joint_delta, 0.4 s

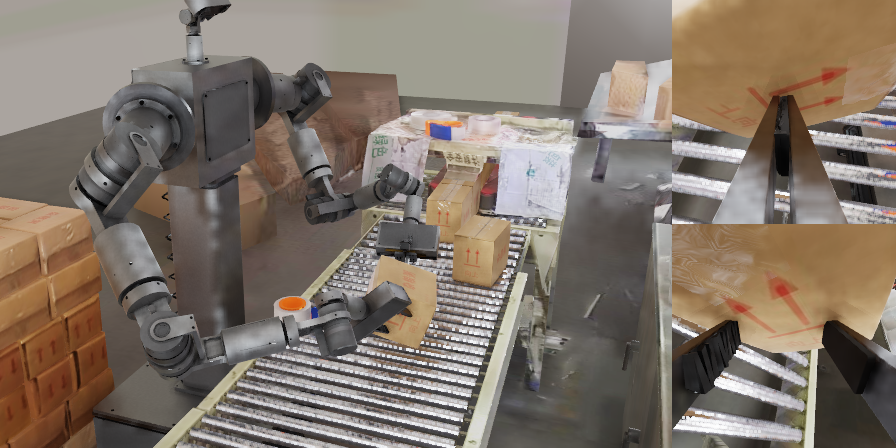R joints 137 -44 -134 -76 95 54 -101, 553 -211 133, 25 82 -51, 73 19 66, 62. L joints 52 97 -72 -74 -37 77 43, 509 10 135, 10 -80 -59, -99 -11 -1, 0. Camera 937 -1678 925, -32 88 -34, 94 34 0

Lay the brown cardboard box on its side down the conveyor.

R485514510512525482436501 L486515505543501463522500
